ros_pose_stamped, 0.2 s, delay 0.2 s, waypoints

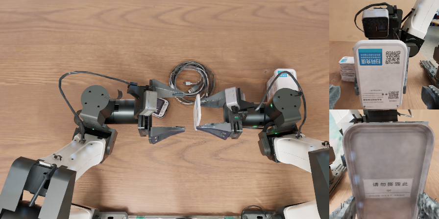R 250 -35 195, 0 100 -1, 100 0 -4, 59. L 250 18 224, 0 -100 0, -100 0 2, 75. Camera 26 38 890, 33 2 -95, 0 -100 -2
right_pose: {position: {x: 0.2503, y: -0.0349, z: 0.1949}, orientation: {x: -0.511, y: -0.494, z: -0.487, w: 0.508}}
right_gripper: {position: 0.0590}
left_pose: {position: {x: 0.2505, y: 0.0175, z: 0.2236}, orientation: {x: 0.505, y: -0.496, z: 0.494, w: 0.505}}
left_gripper: {position: 0.0752}

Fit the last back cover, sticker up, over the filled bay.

right_pose: {position: {x: 0.2507, y: -0.0342, z: 0.1983}, orientation: {x: -0.514, y: -0.490, z: -0.490, w: 0.506}}
right_gripper: {position: 0.0538}
left_pose: {position: {x: 0.2516, y: 0.0160, z: 0.2243}, orientation: {x: 0.504, y: -0.497, z: 0.495, w: 0.504}}
left_gripper: {position: 0.0764}
